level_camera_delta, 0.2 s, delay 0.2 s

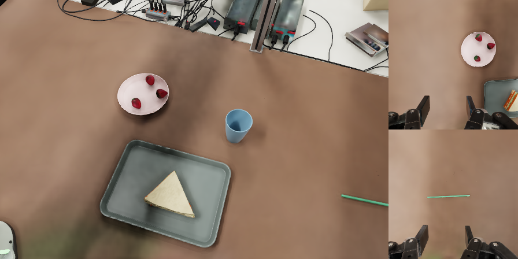R 590 278 175, -1 100 -4, 97 0 -26, 56. L -345 306 542, 2 100 -5, 94 -3 -35, 56. Camera 754, 0 88 47, 100 0 0

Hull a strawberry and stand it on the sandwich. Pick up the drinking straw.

R501610490516460510472 L571590501500529501492
